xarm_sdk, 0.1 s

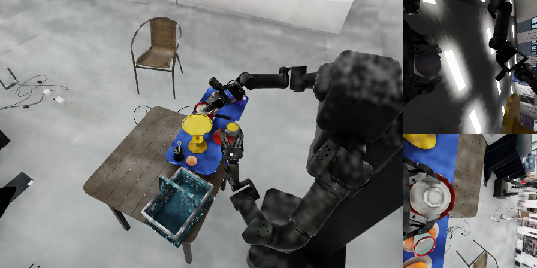R 618 -219 242, 76 9 -65, 12 -99 1, 67. L 384 63 424, 31 -70 65, 91 41 0, 52. Camera 228 750 1192, 26 -60 -75, -92 -39 0
right.set_servo_cartesian([618.2, -219.3, 241.9, 179.1, -49.8, 7.9])
right.set_gripper_position(533)
left.set_servo_cartesian([384.4, 63.4, 423.7, 0.2, 49.8, -65.6])
left.set_gripper_position(415)

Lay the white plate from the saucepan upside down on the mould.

right.set_servo_cartesian([623.2, -216.2, 240.3, 179.3, -50.0, 7.8])
right.set_gripper_position(526)
left.set_servo_cartesian([384.5, 63.6, 423.7, 0.2, 49.7, -65.6])
left.set_gripper_position(84)
